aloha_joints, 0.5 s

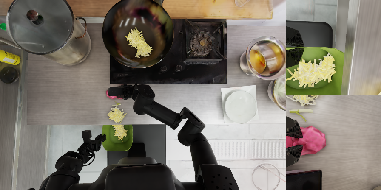R joints -28 -8 66 -83 12 46 44, 329 131 46, -1 49 -87, 100 2 0, 16. L joints 46 42 -23 -96 53 12 6, 18 242 -80, 24 -29 -93, 0 -95 30, 2. Camera 299 0 1095, 1 -4 -100, 0 -100 4
[0.794, 0.736, -0.401, -1.675, 0.918, 0.211, 0.104, 0.02, -0.495, -0.145, 1.146, -1.451, 0.215, 0.794, 0.770, 0.17]

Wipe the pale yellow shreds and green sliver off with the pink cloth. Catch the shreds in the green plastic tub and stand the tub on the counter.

[0.796, 0.737, -0.397, -1.675, 0.919, 0.211, 0.104, 0.00, -0.495, -0.146, 1.147, -1.451, 0.213, 0.794, 0.771, 0.00]
